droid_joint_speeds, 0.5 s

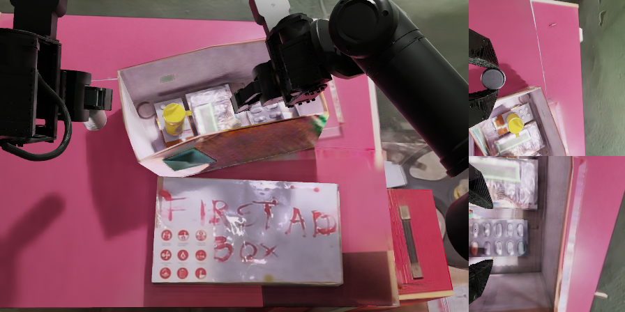R joints -80 -22 75 -60 -123 68 -51, 561 -97 55, 23 8 -97, 33 -94 0, 68. L joints -105 58 -95 -117 156 31 74, 474 173 215, 44 -2 -90, -5 -100 0, 27. Camera 150 6 859, 36 -6 -93, 1 -100 7

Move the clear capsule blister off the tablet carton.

[0.07, 0.02, 0.05, 0.06, 0.24, -0.06, 0.24, 0.28, 0.00, 0.00, 0.00, 0.00, 0.00, 0.00, 0.00, 0.79]
